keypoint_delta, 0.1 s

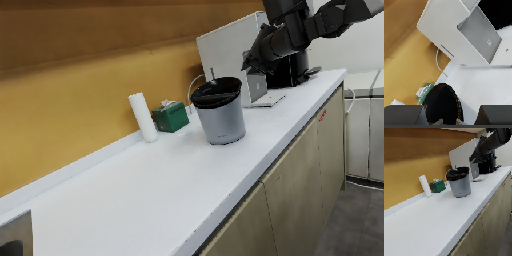R 144 65 563, -15 13 98, 71 70 1, 20. Camera 279, -9 32 94, 96 28 0

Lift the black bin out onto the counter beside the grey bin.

R493516506506497502511505499
